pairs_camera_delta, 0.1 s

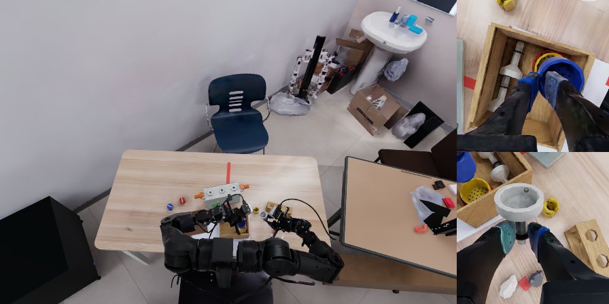R 183 321 1209, -67 -1 74, 53 -71 47, 12. L 58 328 1213, 44 36 82, 31 80 -52, 6. Camera 1321, 1 -54 -84

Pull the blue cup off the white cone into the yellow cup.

R: position x=+1 y=-2 z=+0 rotation rx=+0.0 ry=-0.1 rz=-0.1 grip=-12 | L: position x=+4 y=+15 z=+21 rotation rx=-0.9 ry=-2.5 rz=+1.4 grip=-6
